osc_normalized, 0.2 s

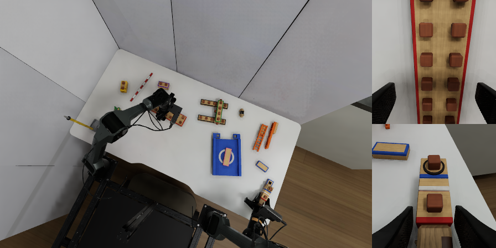R 197 -513 30, 84 -15 -52, -18 -98 1, 45. L 409 139 45, 2 0 -100, -100 5 -2, 89. Camera 153 -96 1151, 20 10 -97, 42 -91 0

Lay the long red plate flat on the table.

[0.000, 0.000, 0.000, 0.000, 0.000, 0.000, 0.09, -0.002, -0.001, -0.045, 0.000, 0.000, 0.000, -0.80]
